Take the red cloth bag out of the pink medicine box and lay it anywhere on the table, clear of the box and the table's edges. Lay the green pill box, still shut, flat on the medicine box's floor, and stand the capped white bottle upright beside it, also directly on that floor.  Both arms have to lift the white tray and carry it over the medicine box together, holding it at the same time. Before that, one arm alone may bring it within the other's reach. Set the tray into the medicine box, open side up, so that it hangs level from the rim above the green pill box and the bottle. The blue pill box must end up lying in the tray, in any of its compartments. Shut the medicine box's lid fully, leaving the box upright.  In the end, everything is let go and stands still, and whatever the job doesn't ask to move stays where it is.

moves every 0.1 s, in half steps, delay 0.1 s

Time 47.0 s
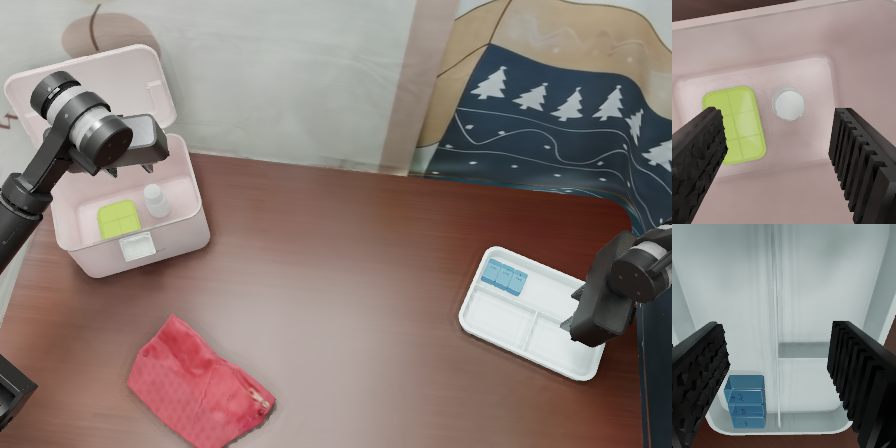C562 R589742340488599505456499410046e599585319 L423719391500596527598495518055e383694310

L503450492491442491517
L501472488491430491500
L503480488493428489500
L503482488491428489500
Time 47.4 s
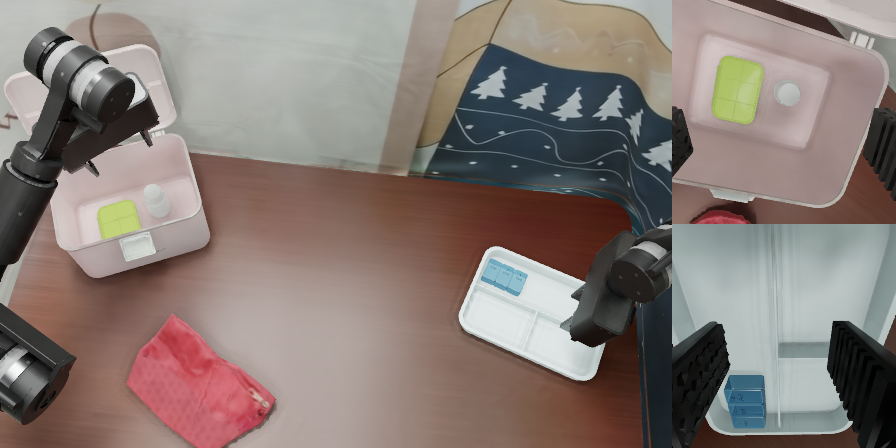C562 R589742340488599505456499410046e599585319 L422709389495598519574491567080e397690314

L503482488491428489500
L503480488491426489500
L500480486491426489500e531480511
L502480486491428489500e520480514
